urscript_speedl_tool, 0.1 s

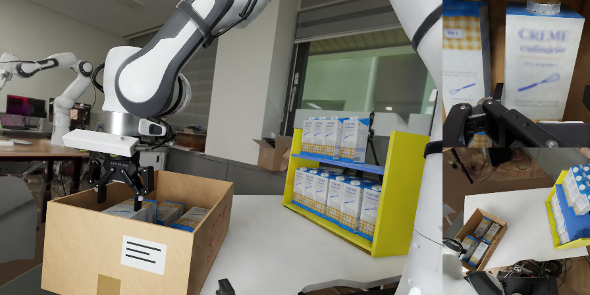R -211 202 527, 1 100 8, -99 -1 17, 87. Camera 359, 1 7 100, 99 -12 0

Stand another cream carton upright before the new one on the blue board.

speedl(in_tool([0.000, 0.000, 0.000, 0.00, 0.00, 0.00]), a=5)
rq_move(1)
